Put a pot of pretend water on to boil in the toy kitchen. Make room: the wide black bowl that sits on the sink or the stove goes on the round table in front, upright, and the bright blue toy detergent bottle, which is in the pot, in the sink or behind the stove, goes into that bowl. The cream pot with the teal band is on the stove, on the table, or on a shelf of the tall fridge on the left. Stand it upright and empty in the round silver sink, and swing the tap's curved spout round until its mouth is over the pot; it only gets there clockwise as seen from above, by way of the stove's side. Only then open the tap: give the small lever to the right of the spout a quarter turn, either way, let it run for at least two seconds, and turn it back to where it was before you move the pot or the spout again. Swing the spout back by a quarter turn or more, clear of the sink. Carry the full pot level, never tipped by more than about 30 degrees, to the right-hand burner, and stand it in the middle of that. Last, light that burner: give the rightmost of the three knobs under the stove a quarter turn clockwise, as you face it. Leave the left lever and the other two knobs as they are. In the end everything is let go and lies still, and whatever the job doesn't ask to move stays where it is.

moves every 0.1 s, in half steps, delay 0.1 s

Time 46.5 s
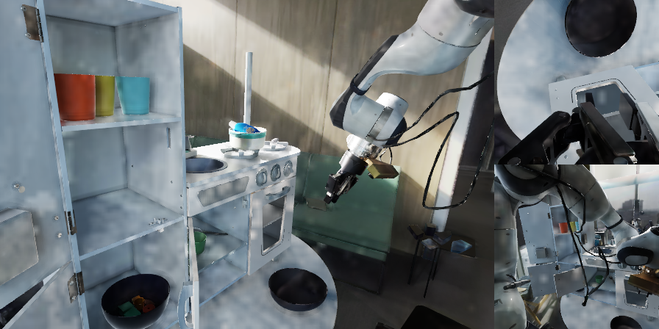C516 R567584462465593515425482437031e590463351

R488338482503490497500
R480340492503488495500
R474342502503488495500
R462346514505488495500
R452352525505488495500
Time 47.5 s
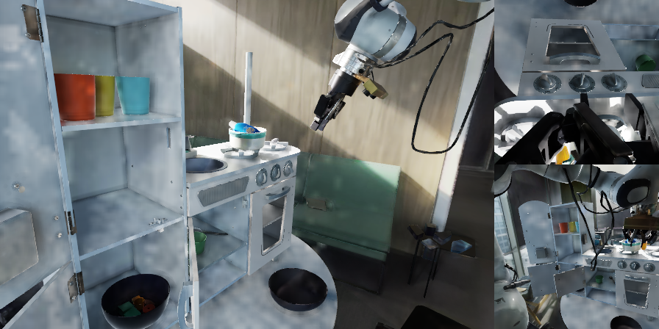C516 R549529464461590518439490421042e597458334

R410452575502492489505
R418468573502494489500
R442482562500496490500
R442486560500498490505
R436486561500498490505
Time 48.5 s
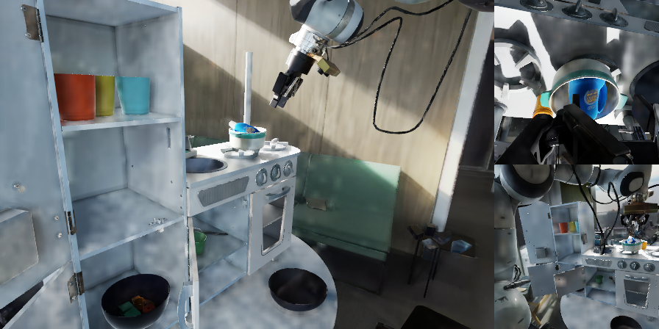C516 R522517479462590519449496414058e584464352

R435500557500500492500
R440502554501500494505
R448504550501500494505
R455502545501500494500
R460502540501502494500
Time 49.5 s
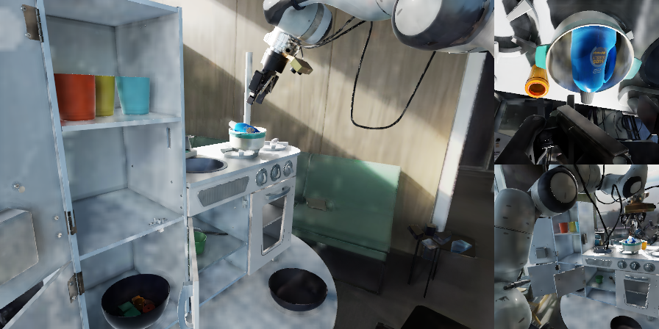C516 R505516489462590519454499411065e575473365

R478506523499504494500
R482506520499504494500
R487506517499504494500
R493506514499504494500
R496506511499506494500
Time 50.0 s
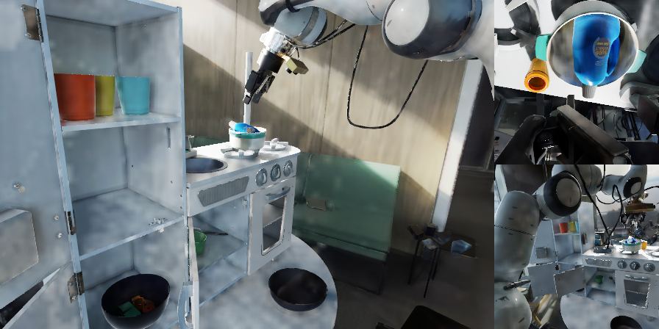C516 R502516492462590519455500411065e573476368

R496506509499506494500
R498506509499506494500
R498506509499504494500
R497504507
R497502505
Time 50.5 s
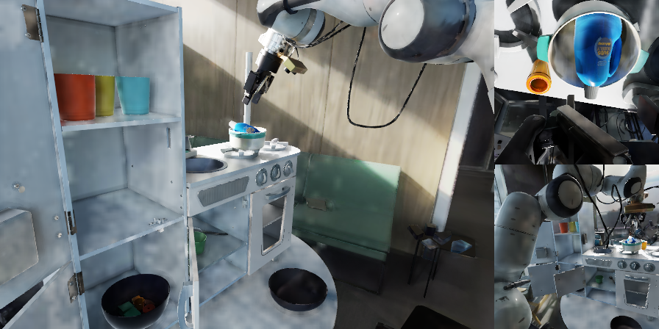C516 R502517492464591519453500412065e572477369

hold
hold
hold
R502498498
hold
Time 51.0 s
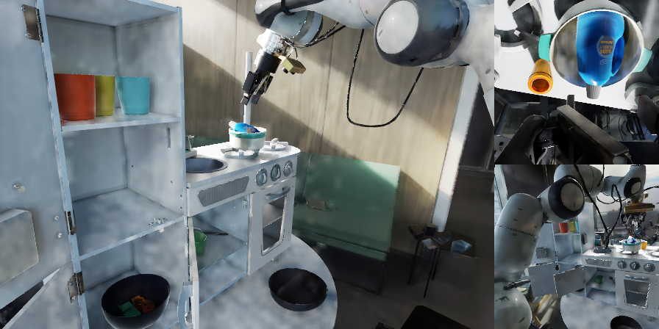C516 R501517493465591519453500412065e571478370

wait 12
R484520510504500507487
R466540522505502515487
R460544525508502517490
R453556529508502517491
R453556529507500515491
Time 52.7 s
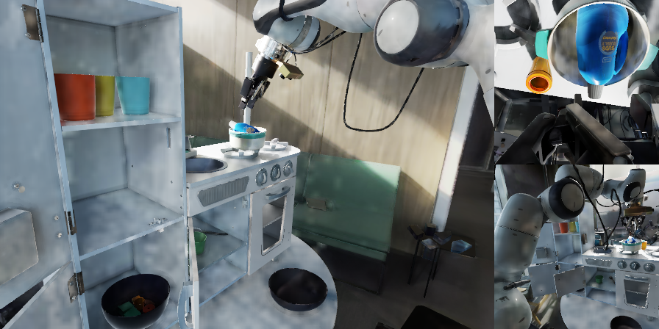C516 R499521495462590521451500413052e571478371

R453554529507500515491
R457548528507498515500
R468532523506498511500
R476526520504498509500
R478520519504498507500
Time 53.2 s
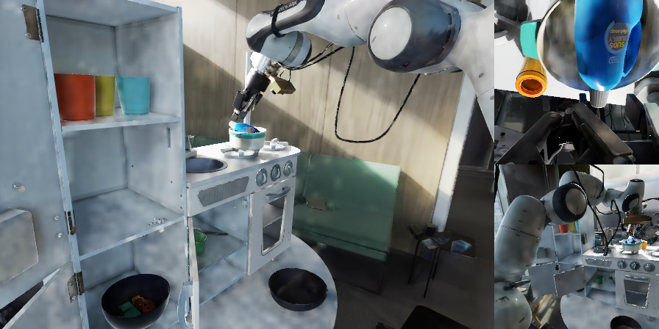C516 R493530498458588523451499413043e569480372

R478520519504498507500
R478520519506498507500
R478518521506498507500
R478518521506498507500
R478518519506498507500
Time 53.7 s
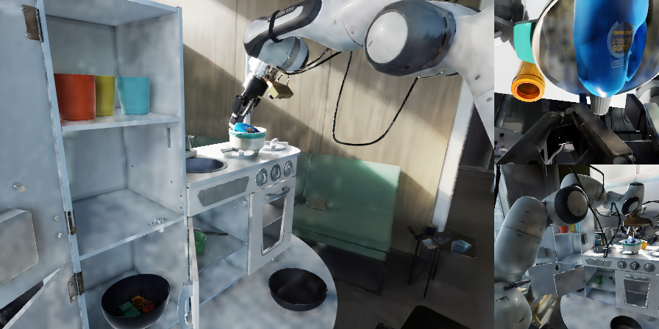C516 R491533498457588523451499413043e569482373

R480516519506498507500
R482512518506498507500
R483508516503498505500
R485504516503498505500
R485502516503498505500
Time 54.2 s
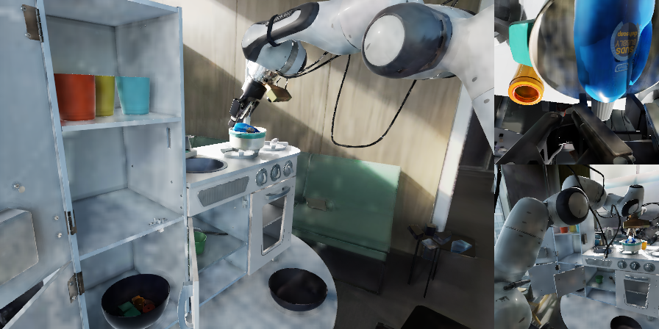C516 R490535499457587523451499413043e568483374

R485502516503498505500
R485502516503498505500
R487502515505500505500
R491500514
R494500510
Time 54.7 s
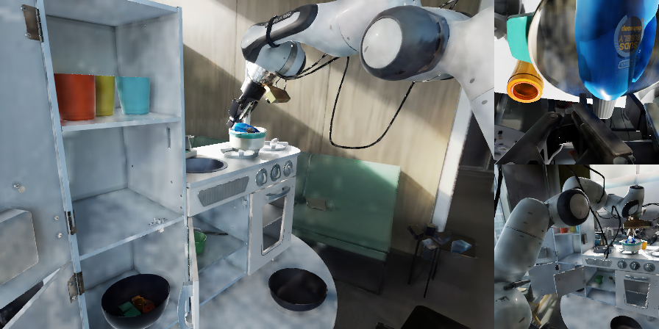C516 R489536500455586524451499413043e568483375

R497498503
hold
hold
hold
hold
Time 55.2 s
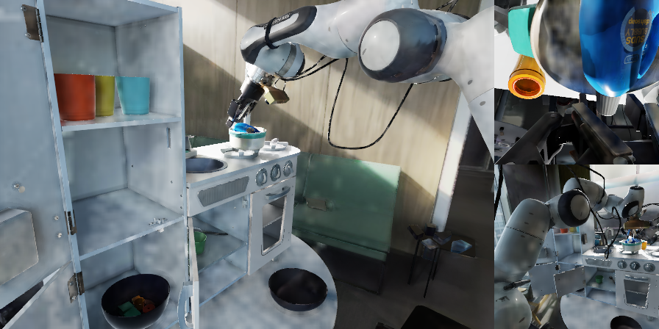C516 R488535501455586525451500413043e567484375

hold
R503500497
R503500497
R503500497
R503500497
R503500497
R503500497
R503500497
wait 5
R502500498498500500460
R502500498498500500460
R502500498498500500460
R502502498498500500470
R502500498498500500477
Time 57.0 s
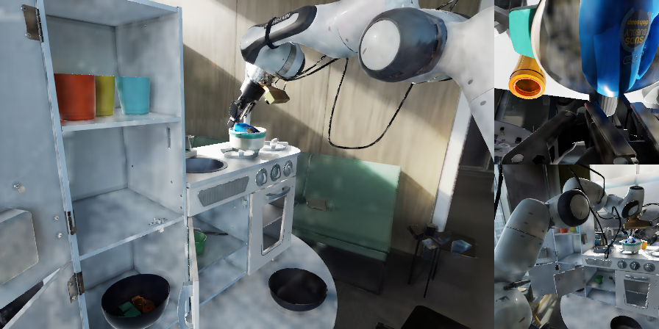C516 R488535501455586525451500413023e567484375

R500500498498500500477
R500500498500500500477
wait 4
R498474500
R497448503
R495422503
R493404506
R507402505
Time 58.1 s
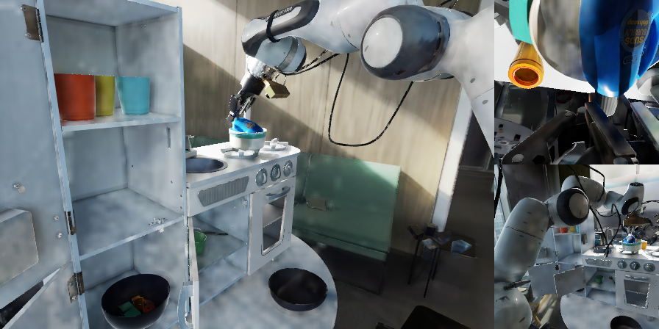C516 R488529500454585524452499412023e568483374

R521408502
R524440507
R521468510
R515492511499502494490
R509502512499502494490
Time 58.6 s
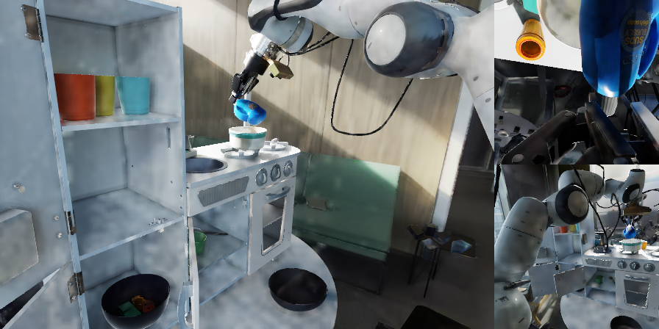C516 R489515498452585524452498412023e569482374

R507504513501502494490
R503502516
R499500515
R496498509
R497496505
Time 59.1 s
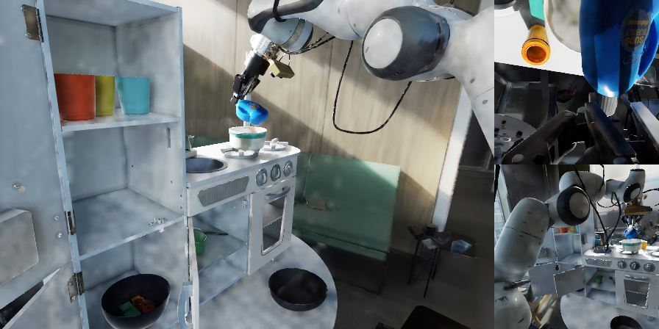C516 R490516499455586524451499413023e569483375

R497496503
hold
hold
hold
hold
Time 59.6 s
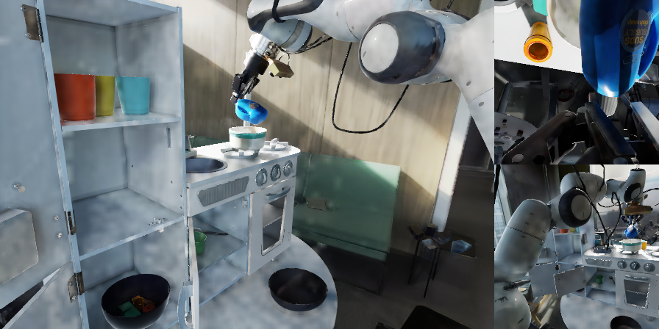C516 R490515500455586525451500413023e568484376

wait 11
R526502478
R548502459498502498490
R552500456
R565496443500500498490
R574496435501498496490
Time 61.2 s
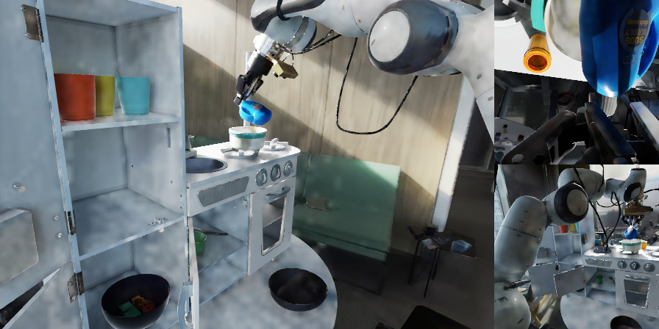C516 R494516497456587523450498413023e571480372

R583500429
R567502440
R571506439502500498490
R576512436
R584516434503500495490
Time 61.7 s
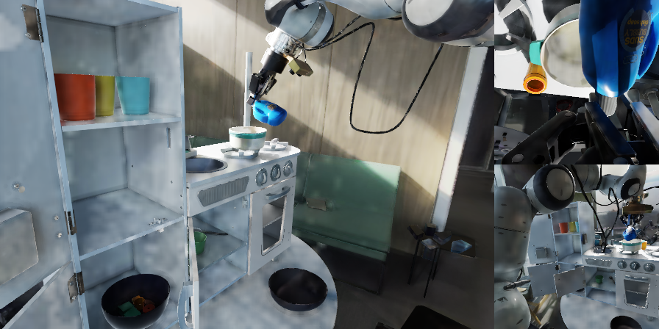C516 R505516487458588521450497414023e577470362

R568514448
R570518446503500497490
R571524443503500497490
R581530441
R566524455504500499490
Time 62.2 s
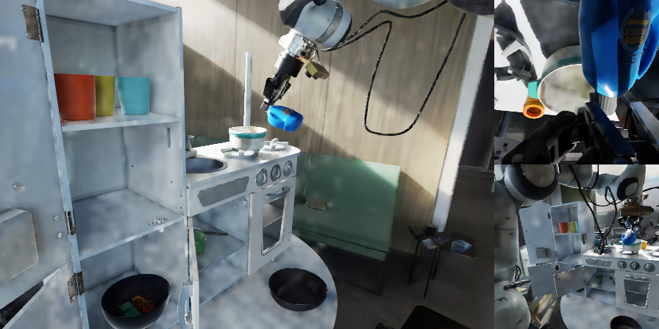C516 R516520478461590520449497414023e583464352

R565530453503500497490
R565538453
R571548450503500497490
R557538463
R556546465503500497490
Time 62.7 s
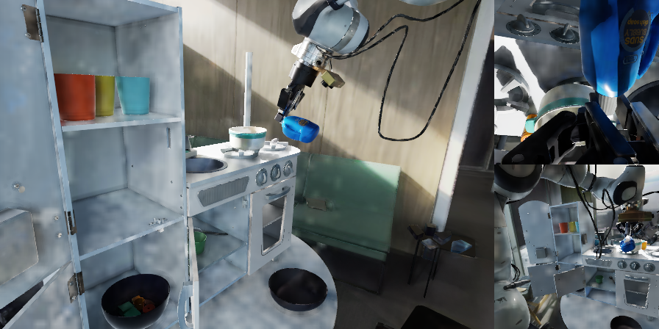C516 R527528468464592518449497414023e589460343

R552552468
R556566465503502497490
R546550476
R542556478503502497490
R539562481
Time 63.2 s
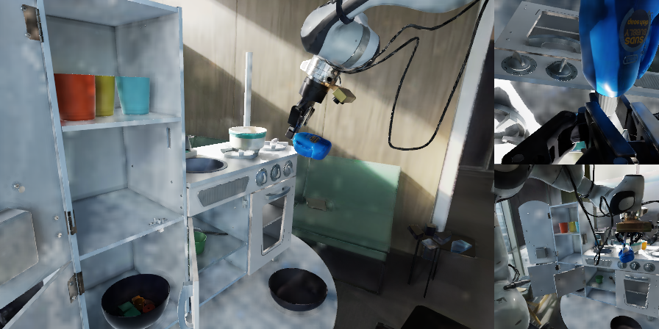C516 R533538463467593517448496415023e591459339

R539574483505500497490
R534558488
R531562491504500499490
R526566496504500499490
R524578499504502499490
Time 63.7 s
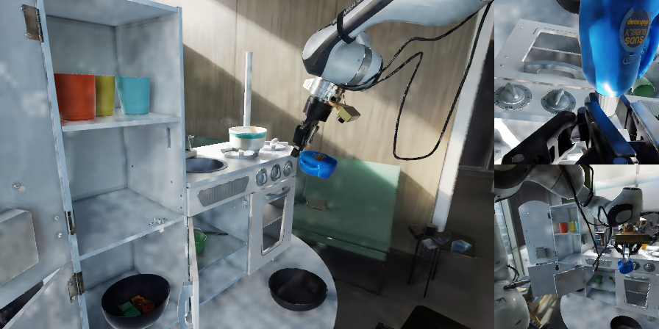C516 R537551459469594515448497415023e592459338

R520564506
R514570509504502499490
R509574512
R505586515504502501490
R501568514
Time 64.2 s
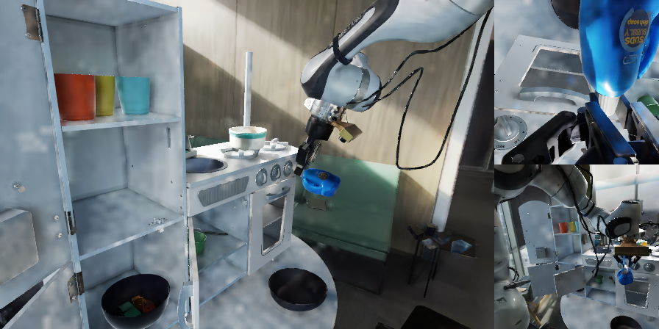C516 R540565457473595515447498415023e590460341

R497572515502502502490
R494574518
R494584518504502501490
R496568517
R496572517
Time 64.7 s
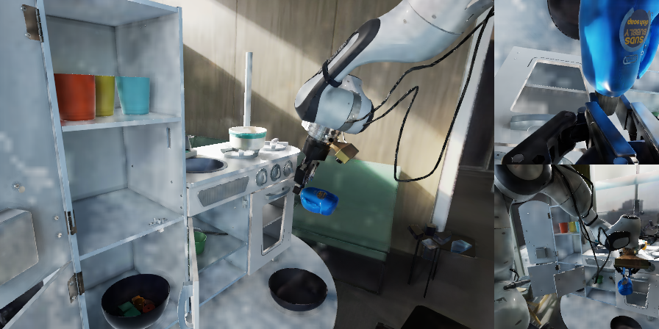C516 R540579457474596513446498416023e586462348

R496576517504502501490
R496586519
R500568518504502499490
R500574520
R501576522504502499490
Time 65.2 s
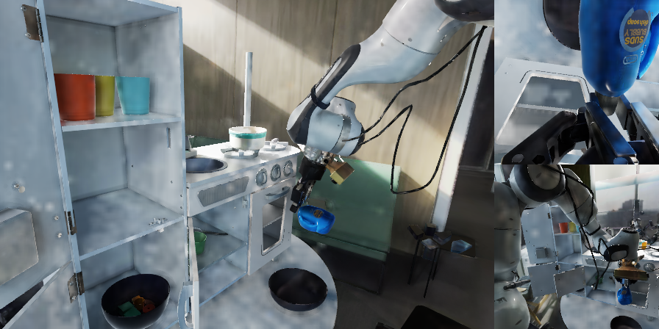C516 R540594457476596512446497416023e581466356

R499586523
R499568525
R500572529504504499490
R501576533
R501586534504504499490
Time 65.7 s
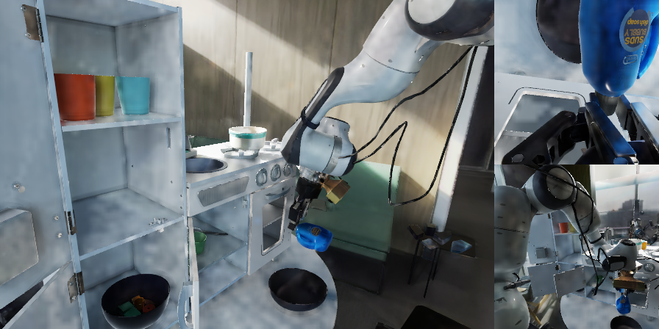C516 R539609456478597511446497416023e577472364

R503570534
R503576534
R503580534504504499490
R503590534
R505572534
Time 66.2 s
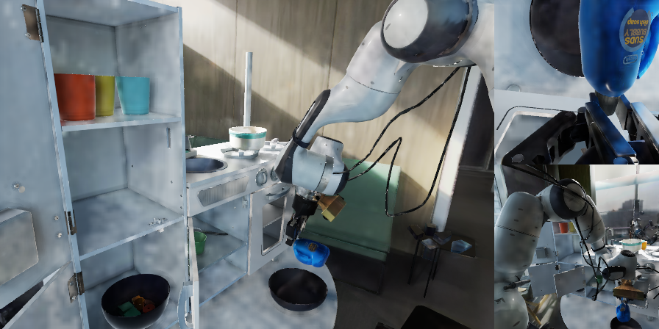C516 R538622456479597510445497416023e573478372

R505578534506502499490
R505582534505502497490
R503590534503504497490
R503570532506504499490
R503576534506504499490
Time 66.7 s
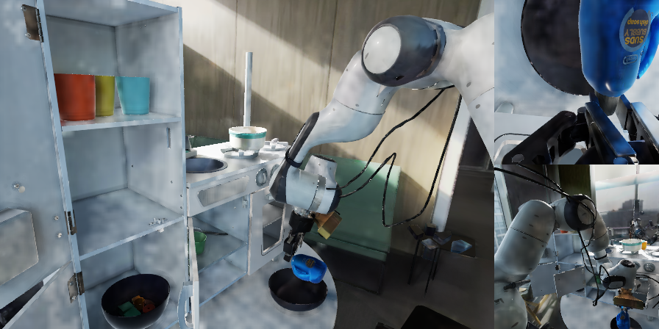C516 R538638456482598508445497416023e570488380

R504578536506504499490
R504574536506502501490
R504572536506502501490
R504566536506502501490
R504558536506504501490
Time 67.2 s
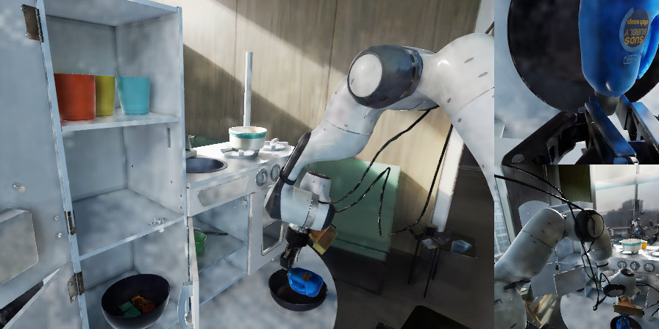C516 R537649457482598508445497417023e568497386

R503546534506504501490
R505538532508502500490
R508532529508502500490
R510528526506502501490
R512524526506502501490
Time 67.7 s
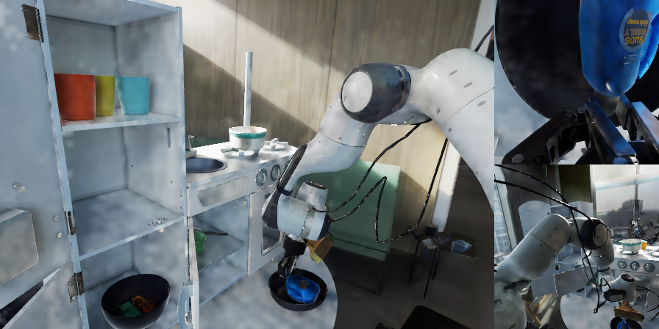C516 R536657459482598508445497417023e567503389

R512522526506502501490
R513522524506502501490
R513518524508502500490
R513516524508502500490
R513514522506502501490
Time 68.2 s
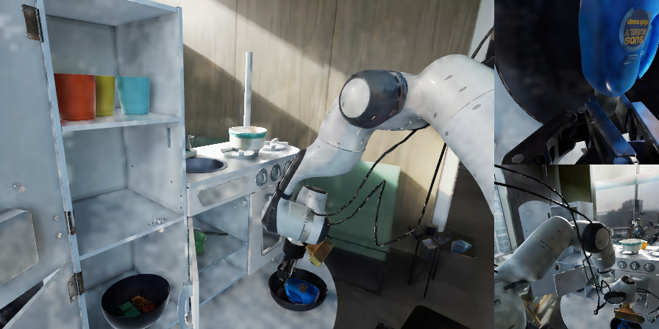C516 R536660459482598508445497417023e567506391

R513512522506502501490
R513510522506502501490
R514508519506502499490
R514506519506502499490
R514506519506502499490
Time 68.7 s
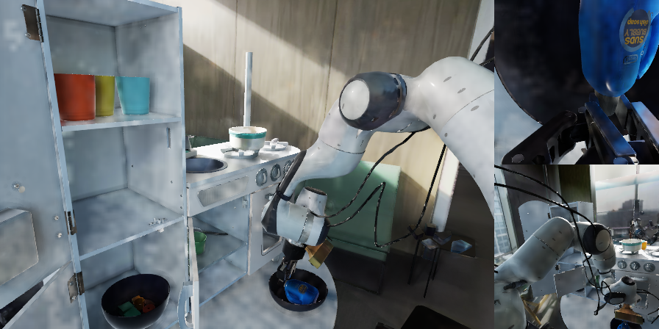C516 R535661459482598508444496417023e568507391

R514506519506502499490
R514506517
R511506512
R510504508
R507502503
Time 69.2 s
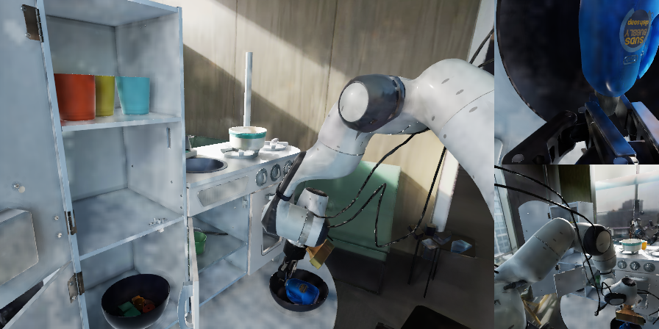C516 R537661461482598511444498417023e568508392

R504500501
hold
hold
hold
hold
R498500498500500500514
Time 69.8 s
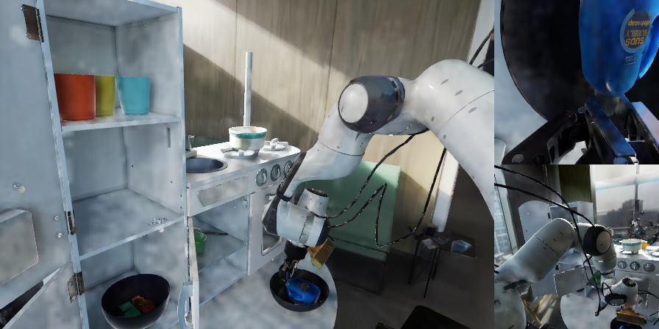C516 R537661462482598511444499417023e568508392

R498500498500500500514
R498500498500500500514
R498500498500500500507
hold
hold
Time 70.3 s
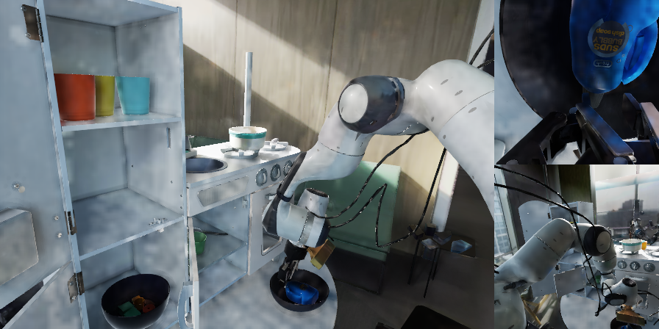C516 R537662462482598511444499417037e568508392

hold
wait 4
R505470497
R509440496
R511400494500504500500
R515368486498508500500
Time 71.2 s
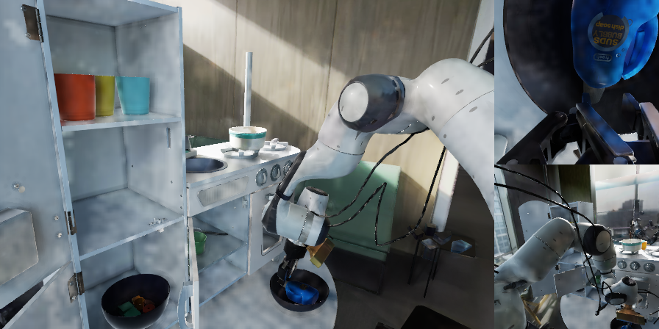C516 R537659463482598512444500417037e568506391

R513340477496516501500
R512326469492522502500
R510320463490524500500
R512322461490526500500
R513324458490526500500
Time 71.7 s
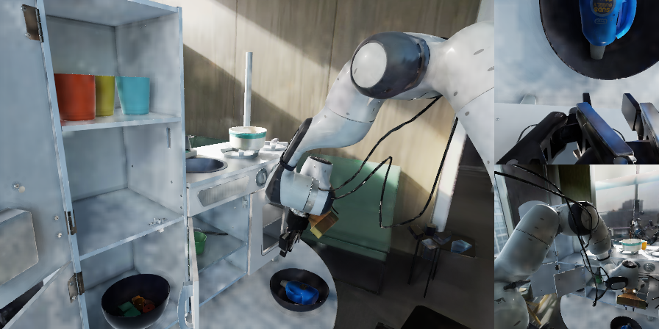C516 R537630467482597516435501424037e568488378

R517330457490528500500
R520332459489528498500
R520334459489528498500
R520336461491528498500
R518338461492528500500
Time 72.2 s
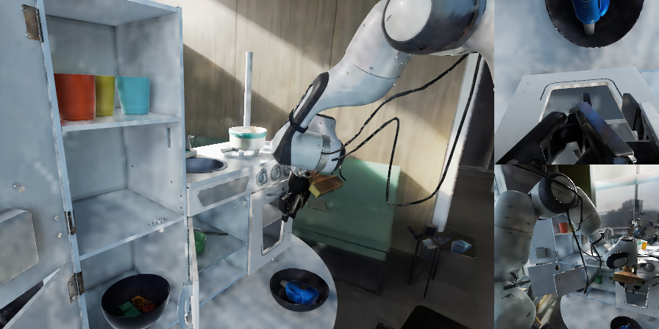C516 R537599466485597518424500435037e573472362

R519340463492530500500
R519342467492530500500
R518344471491530498500
R514342481493532497500
R510342492493534497500
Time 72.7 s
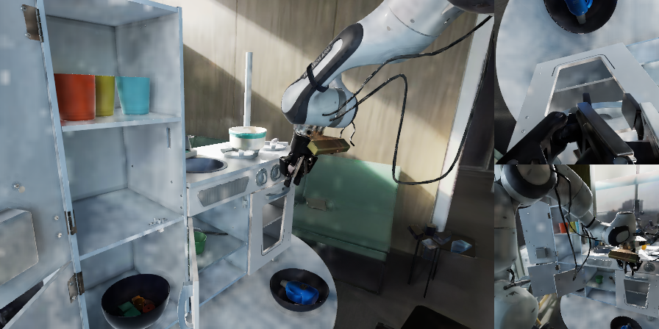C516 R537572465486597519415497447037e581463349

R506342501495534497500
R501346512495536495500
R496350521496540493500
R483358536496544493500
R474366551498546490500
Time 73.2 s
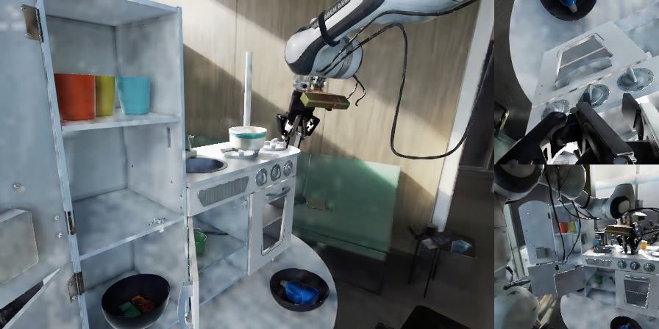C516 R533540467487597521406494468037e586461344

R467396563498544490500
R461428574499540488500
R459454576499536486500
R471478566499530486500
R476490560499526486495
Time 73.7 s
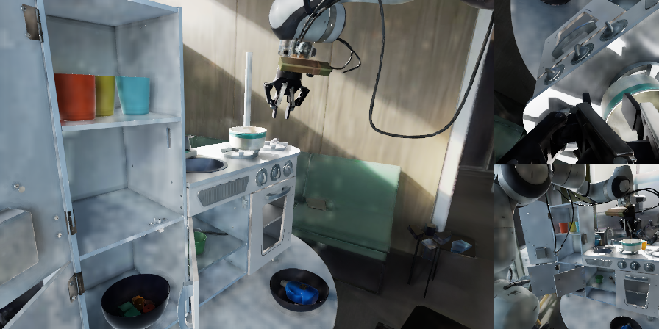C516 R525524476491597523401494486037e580464349

R481496553497524488495
R486496548498522490500
R493496543498520490500
R498498537498518492500
R505500532496516493500
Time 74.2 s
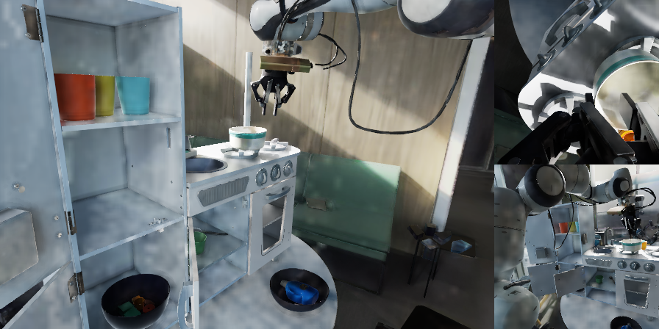C516 R518523483496597525400497495031e571470357

R506500527497514495500
R508500525497514495500
R507500523497514497500
R507500521497514497500
R510500516495512497500
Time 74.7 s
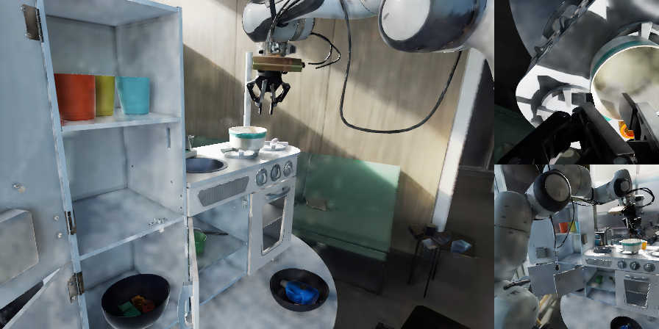C516 R515523488499597526400499499031e568474362

R513502512495510497500
R516502509495510497500
R520502506495510497500
R519502504495510497500
R521502502495508497500
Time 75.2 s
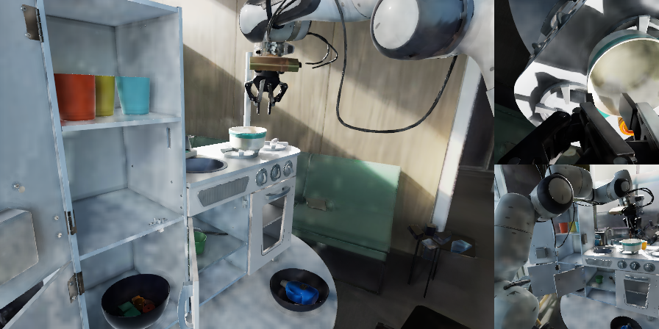C516 R514523489500597526400499500031e566475363

R517502502496506499500
R511502502
hold
hold
R495500497
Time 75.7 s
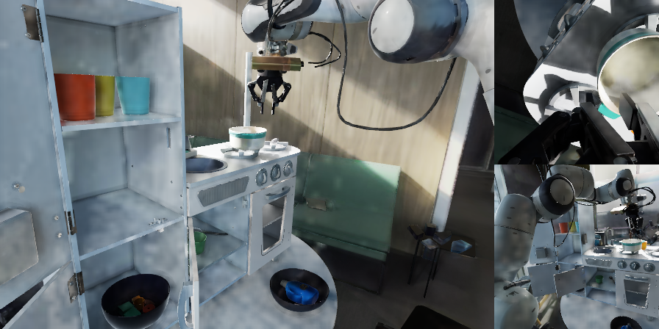C516 R517523489501597524400501504031e566476365

R495500497
hold
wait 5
R501522504
R502546510
R502546510
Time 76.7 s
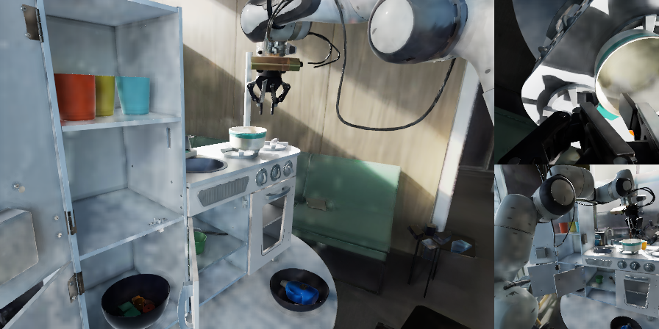C516 R517524489501597523400500504031e566476365

R501556514
R499554515
R499550515
R501542512
R500536510
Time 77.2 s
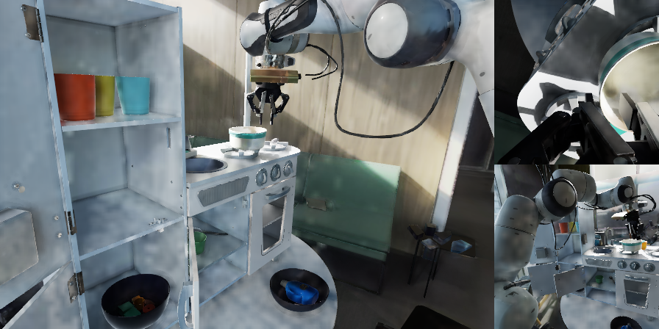C516 R517532491502597522400501504031e565478366

R500530508
R500526508
R499524506
R500526508
R500526508
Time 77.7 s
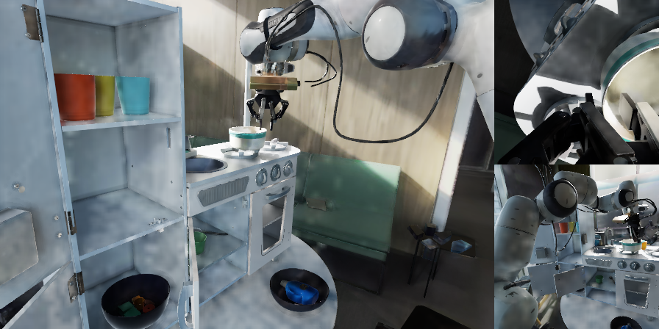C516 R517537492502597522400501504031e565478367

R499522506
R499518506
R499514504
R499510504
R501508504
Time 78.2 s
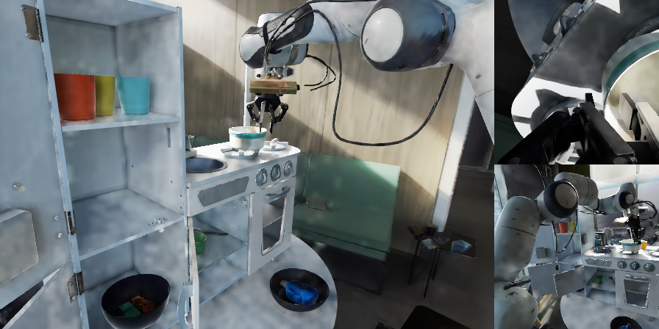C516 R517539493502597522400501505031e565479367

R501508504
R501508504
R498508502
R500506500
hold
R501498496
